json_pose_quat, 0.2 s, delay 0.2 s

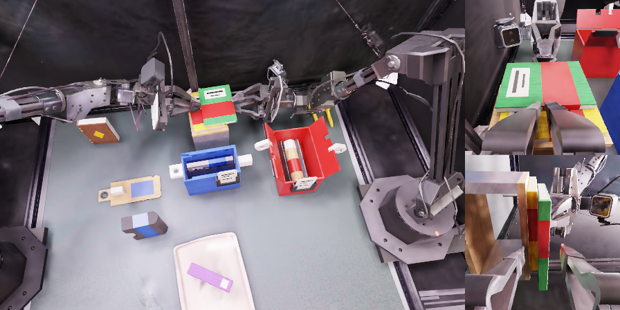R 326 -104 107, 10 99 6, -1 -6 100, 36. L 326 -7 119, 1 -92 -40, -100 -1 -1, 3. Camera -122 -38 732, 43 -6 -90, -14 -99 0
{"right": {"position": [0.326, -0.104, 0.107], "rotation": [0.038, 0.032, 0.686, 0.726], "gripper": 0.036}, "left": {"position": [0.326, -0.007, 0.119], "rotation": [0.382, 0.595, -0.589, 0.391], "gripper": 0.003}}

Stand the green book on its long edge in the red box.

{"right": {"position": [0.325, -0.094, 0.108], "rotation": [0.037, 0.032, 0.686, 0.726]}, "left": {"gripper": 0.002}}
